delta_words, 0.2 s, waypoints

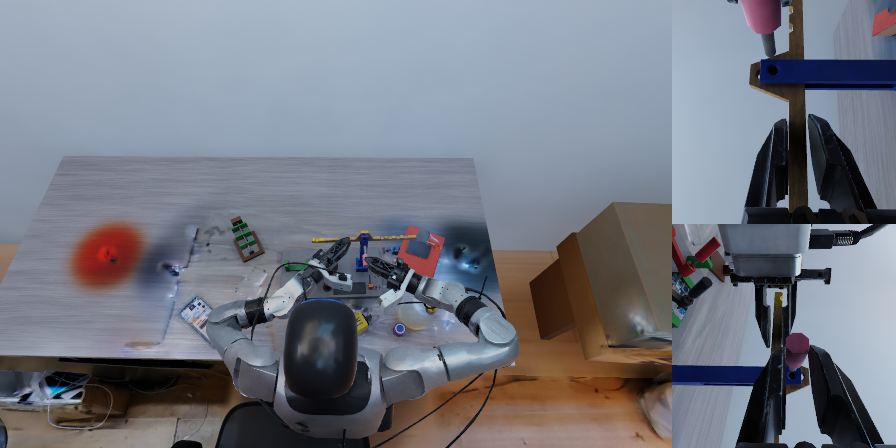R 62 834 370, -88 1 48, -1 -100 0, 14. L 11 852 432, 69 0 72, 0 100 0, 13. Camera 1049, -2 87 50, 100 2 0

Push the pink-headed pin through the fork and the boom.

R right 1 tipaway 0 close 14 L down 10 tipnear 1 cw 1 close 13
